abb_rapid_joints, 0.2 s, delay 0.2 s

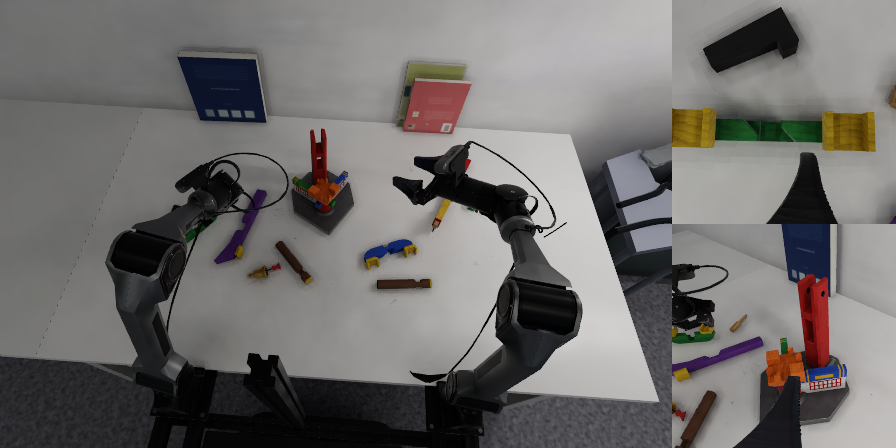R joints -9 97 -67 85 59 -102, 428 -169 257, 54 79 -29, 80 -59 -13, 80. L joints -12 109 -72 36 49 -86, 416 304 78, 31 38 -87, 78 -63 1, 58. Camera -125 -22 948, 51 1 -86, 5 -100 2
T_ROB_R: MoveAbsJ [-8.7,96.9,-67.3,84.6,59.2,-102.3], vmax, fine, tool0;
T_ROB_R: g_MoveTo 79.9;
T_ROB_L: MoveAbsJ [-11.9,109.3,-72.3,35.7,48.7,-86.1], vmax, fine, tool0;
T_ROB_L: g_MoveTo 57.9;

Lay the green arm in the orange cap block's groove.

T_ROB_R: g_MoveTo 80.2;
T_ROB_L: MoveAbsJ [-9.0,113.8,-71.1,39.7,42.1,-88.5], vmax, fine, tool0;
T_ROB_L: g_MoveTo 57.0;
